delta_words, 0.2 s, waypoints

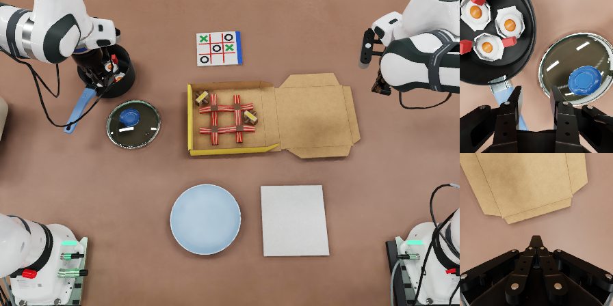R 391 855 521, 1 100 2, 24 -2 97, 0. L -385 892 568, -4 100 -6, 82 0 -57, 36. Camera 1032, -1 93 36, 100 1 0

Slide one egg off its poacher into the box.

R away 1 tipaway 0 close 1 L left 50 down 20 away 80 tipnear 5 cw 12 tipleft 6 close 1
